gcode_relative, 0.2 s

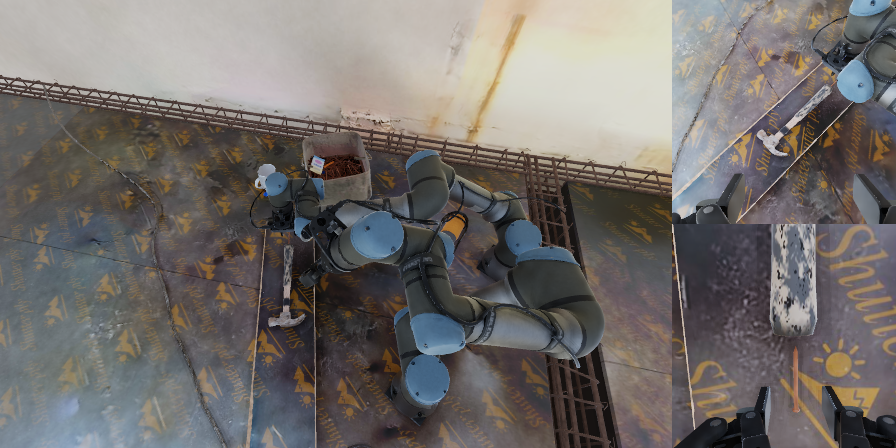R 711 167 75, 0 -1 -100, 71 70 -1, 46. L 352 346 496, 49 1 -87, -1 -100 -2, 88. Camera 52 618 1235, 38 -43 -82, -75 -66 0

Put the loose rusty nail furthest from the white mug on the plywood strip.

G4 P0
